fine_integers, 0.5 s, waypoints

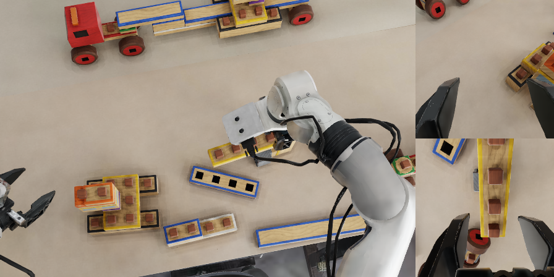R 340 -125 110, 0 -1 -100, 97 23 0, 47. L 287 281 120, 65 -56 -51, -65 -76 0, 62. Camera 70 17 929, 31 -3 -95, -10 -100 0
33996,-12524,10984,19457,24635,-82,4710,28696,28149,11995,23102,-8584,13192,6160

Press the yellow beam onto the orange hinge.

34102,-12465,11345,19520,24594,37,4782,28692,28159,12004,23103,-8594,13192,6179
